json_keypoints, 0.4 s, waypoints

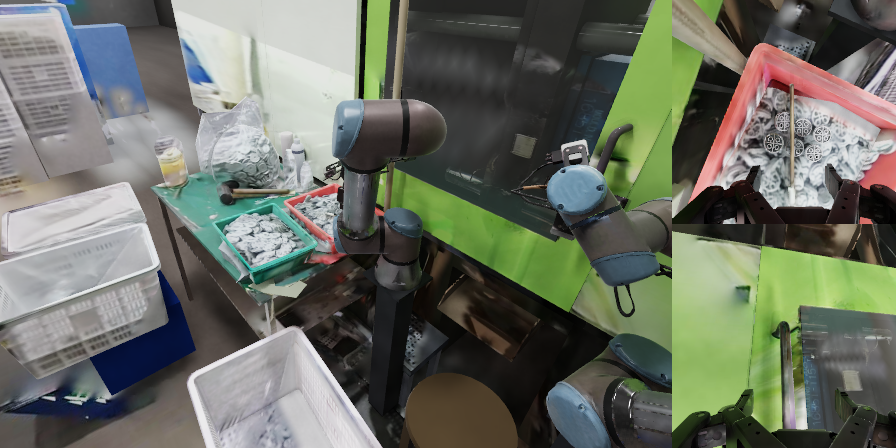R 138 -72 430, 90 16 -41, -17 99 1, 87. L 55 626 117, -4 9 -99, -92 -38 0, 73. Camera -730 -274 823, 52 65 -56, 78 -63 0
{"right": {"points": [29.8, -90.9, 478.5, 146.7, -125.1, 429.2, 128.7, -19.2, 429.8]}, "left": {"points": [60.0, 614.7, 235.9, 12.0, 608.1, 116.7, 97.9, 643.7, 116.4]}}

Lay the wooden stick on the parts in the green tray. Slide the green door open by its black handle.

{"right": {"points": [59.8, -88.7, 459.4, 174.9, -111.7, 410.4, 160.7, -28.4, 410.8]}, "left": {"points": [55.2, 619.1, 198.0, 34.0, 623.7, 78.6, 66.5, 636.9, 78.5]}}
